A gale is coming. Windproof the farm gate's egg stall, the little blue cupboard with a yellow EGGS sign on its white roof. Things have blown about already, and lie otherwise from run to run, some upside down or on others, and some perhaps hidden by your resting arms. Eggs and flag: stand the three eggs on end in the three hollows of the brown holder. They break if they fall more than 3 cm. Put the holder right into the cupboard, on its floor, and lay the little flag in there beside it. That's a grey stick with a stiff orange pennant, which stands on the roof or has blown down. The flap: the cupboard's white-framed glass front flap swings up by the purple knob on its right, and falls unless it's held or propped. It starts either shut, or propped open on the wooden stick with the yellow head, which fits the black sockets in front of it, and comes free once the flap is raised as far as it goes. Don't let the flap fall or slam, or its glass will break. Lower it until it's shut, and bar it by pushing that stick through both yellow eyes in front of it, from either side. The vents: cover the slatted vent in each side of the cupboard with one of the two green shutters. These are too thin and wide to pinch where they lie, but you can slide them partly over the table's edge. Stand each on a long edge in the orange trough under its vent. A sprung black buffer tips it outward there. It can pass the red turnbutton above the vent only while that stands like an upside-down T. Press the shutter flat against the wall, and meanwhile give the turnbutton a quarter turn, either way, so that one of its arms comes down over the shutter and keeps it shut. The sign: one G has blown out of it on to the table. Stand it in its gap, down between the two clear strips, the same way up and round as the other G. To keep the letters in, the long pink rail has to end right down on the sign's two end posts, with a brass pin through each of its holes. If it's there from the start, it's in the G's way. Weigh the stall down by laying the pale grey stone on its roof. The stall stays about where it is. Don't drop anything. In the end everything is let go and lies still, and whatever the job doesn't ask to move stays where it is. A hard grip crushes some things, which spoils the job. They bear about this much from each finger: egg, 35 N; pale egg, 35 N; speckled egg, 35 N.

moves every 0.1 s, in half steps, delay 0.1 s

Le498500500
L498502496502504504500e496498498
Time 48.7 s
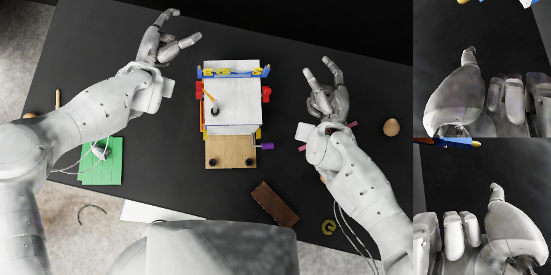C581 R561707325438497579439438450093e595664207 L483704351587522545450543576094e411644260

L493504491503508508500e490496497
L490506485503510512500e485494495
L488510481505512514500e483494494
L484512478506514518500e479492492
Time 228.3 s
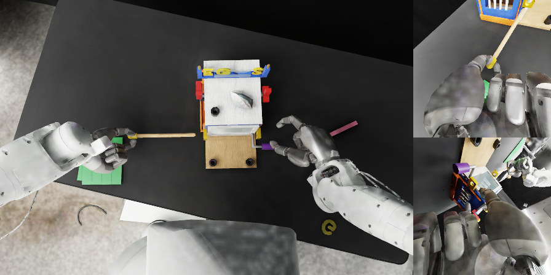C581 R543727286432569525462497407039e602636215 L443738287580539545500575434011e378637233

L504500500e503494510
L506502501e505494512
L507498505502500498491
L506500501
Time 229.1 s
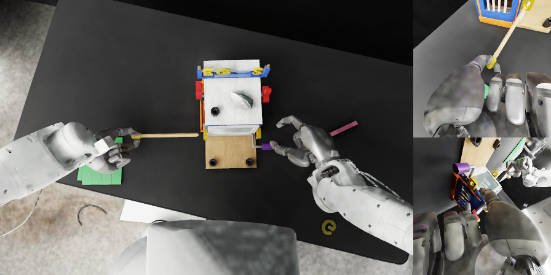C581 R543727286432569525462497407039e602636215 L445738287581538545501575434011e379637234

hold
L504500500
L506500499
L508500501e505494512
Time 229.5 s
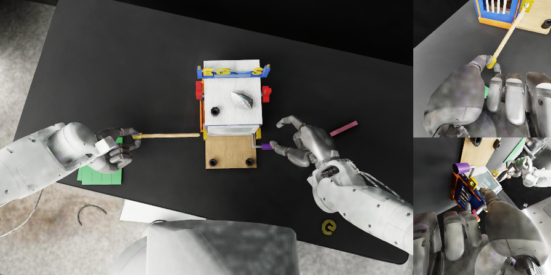C581 R543727286432569525462497407039e602636215 L446738287581537545502575434011e379637234

L508500501e505494512
L509496505
L506500499
L506502499
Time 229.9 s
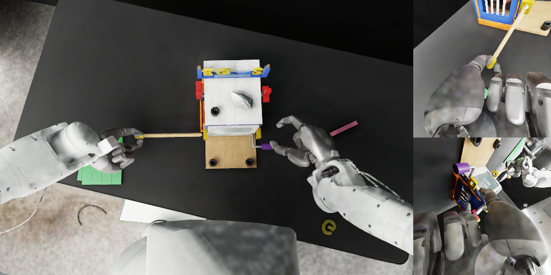C581 R543727286432569525462497407039e602636215 L447738287581537545502575434011e380636236

L506502499
L506500499
L506500501
L506500501
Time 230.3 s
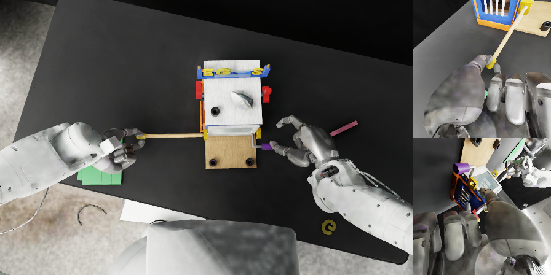C581 R543727286432569525462497407039e602636215 L448738287581537545502575434011e380637236

L506500499
L508500499
L508500501
L506500501
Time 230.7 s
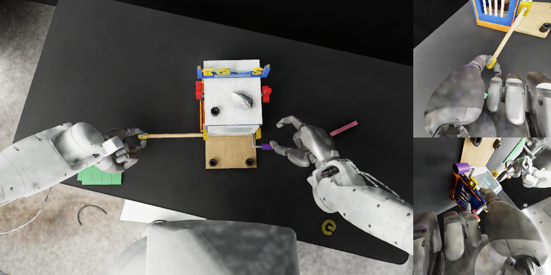C581 R543727286432569525462497407039e602636215 L450738287581537545502575434011e381637236

L506500501e505494510
L506500499e505494512
L508498503
L508500501
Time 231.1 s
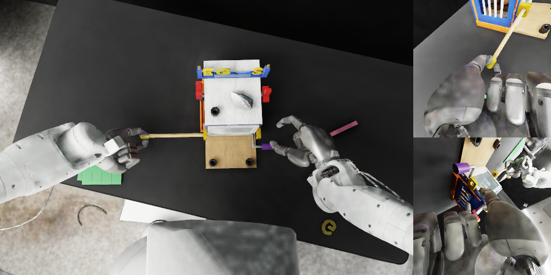C581 R543727286432569525462497407039e602636215 L451738287581537545502575434011e381637238

L506500499
hold
hold
hold
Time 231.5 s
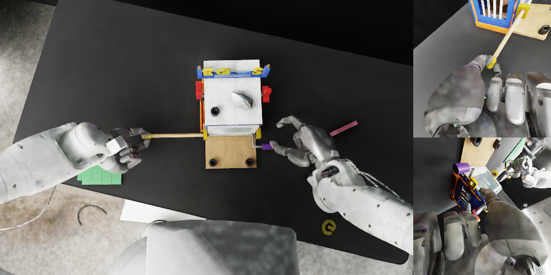C581 R543727286432569525462497407039e602636215 L452738287581537545502575434011e382637238

hold
L512500501
L524500502
L528498501
L528498501
L528500501
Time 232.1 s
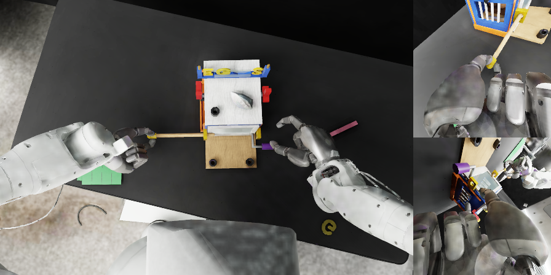C581 R543727286432569525462497407039e602636215 L457738287581538545502575434011e383638239

L528500499
L520500500
L520500500
L526500501
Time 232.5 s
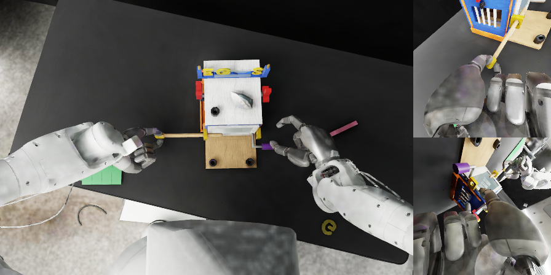C581 R543727286432569525462497407039e602636215 L462738287581537545502575434011e385640241

L528498501
L528498499
L526500499
L524500502
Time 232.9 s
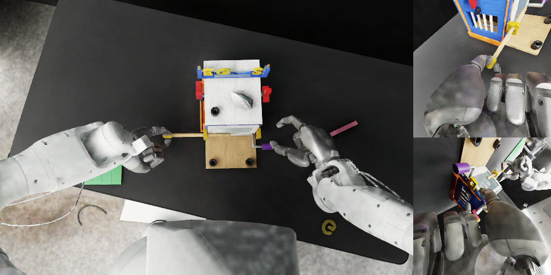C581 R543727286432569525462497407039e602636215 L468738287581537545502575434011e387642242

L522500502
L512500501
L510500499
L514500501
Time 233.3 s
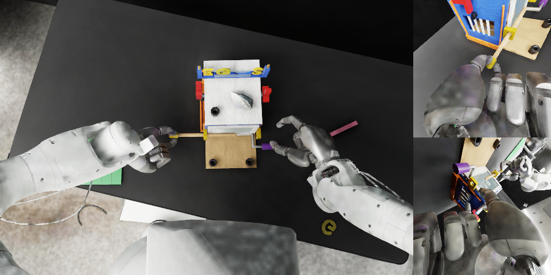C581 R543727286432569525462497407039e602636215 L472738287581537545502575434011e389644243

L516500500
L514500501
L512500501
L510500501
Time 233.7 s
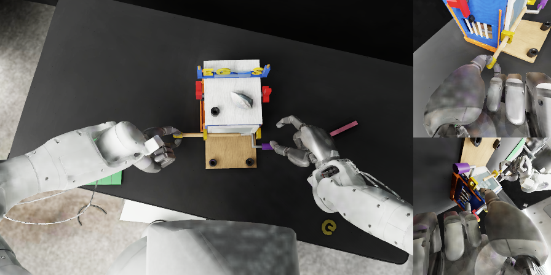C581 R543727286432569525462497407039e602636215 L475738287581537545502575434011e390645244

L510500501
L508500501
L508500501
L508500499
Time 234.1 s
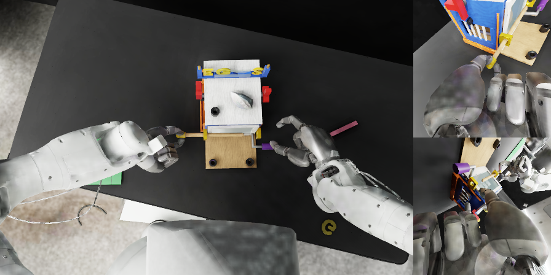C581 R543727286432569525462497407040e602636215 L477738288581537545502575434011e391646244

L506500499
L506500501
L506500501
L506500499
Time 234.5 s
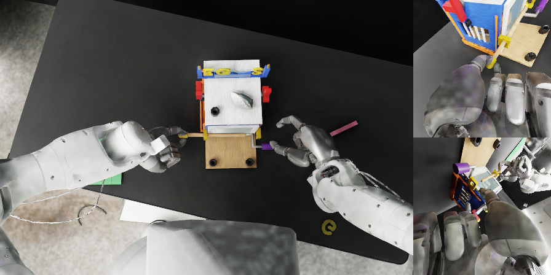C581 R543727286432569525462497407040e602636215 L478738288581537545502575434011e392646245

L506500499
L506500501
L506500501
L506500501
